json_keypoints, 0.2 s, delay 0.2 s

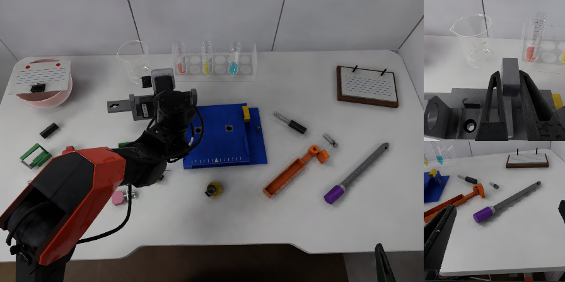R 129 -330 146, 100 -1 -5, -1 -100 -4, 94. L 492 125 148, 96 21 -20, 20 -98 -7, 14. Camera 68 17 696, 46 -1 -89, -1 -100 0
{"right": {"points": [9.3, -328.2, 152.4, 129.9, -272.6, 148.8, 128.2, -386.9, 143.7]}, "left": {"points": [377.1, 100.0, 172.1, 495.4, 108.7, 147.0, 488.5, 142.2, 149.4]}}

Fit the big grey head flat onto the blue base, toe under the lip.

{"left": {"points": [358.2, 38.9, 179.7, 476.5, 44.5, 158.3, 474.1, 64.4, 159.2]}}
